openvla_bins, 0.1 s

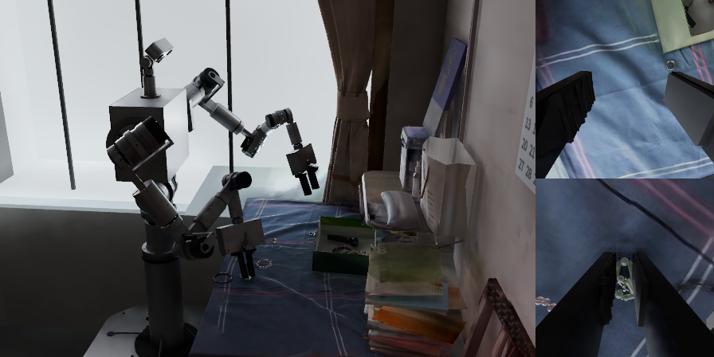R -62 300 1799, 19 98 3, -85 18 -49, 15. L 166 39 2161, 31 94 17, -45 30 -84, 64. Camera 921, 0 -94 -34

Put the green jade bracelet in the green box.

128 127 128 128 127 127 0 128 128 128 128 128 128 226
